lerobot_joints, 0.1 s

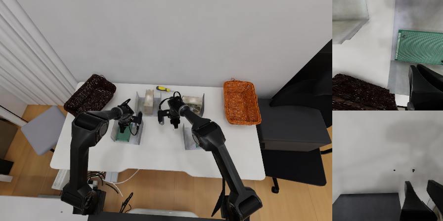R joints 31 154 -121 -2 59 -68, 429 -49 52, 0 -1 -100, 99 13 0, 29. L joints -17 132 -74 32 37 45, 395 246 73, 14 29 -95, -99 5 -13, 5. Camera 0 -25 1021, 46 2 -89, 5 -100 0
{"right_j1.pos": 31.4, "right_j2.pos": 154.1, "right_j3.pos": -120.8, "right_j4.pos": -1.6, "right_j5.pos": 59.1, "right_j6.pos": -68.4, "right_grip.pos": 29, "left_j1.pos": -17.1, "left_j2.pos": 131.8, "left_j3.pos": -74.1, "left_j4.pos": 31.6, "left_j5.pos": 36.7, "left_j6.pos": 44.9, "left_grip.pos": 5}

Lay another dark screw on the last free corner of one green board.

{"right_j1.pos": 31.8, "right_j2.pos": 156.4, "right_j3.pos": -121.8, "right_j4.pos": -1.2, "right_j5.pos": 56.7, "right_j6.pos": -67.4, "right_grip.pos": 30, "left_j1.pos": -14.5, "left_j2.pos": 135.0, "left_j3.pos": -75.7, "left_j4.pos": 34.2, "left_j5.pos": 33.4, "left_j6.pos": 45.5, "left_grip.pos": 0}
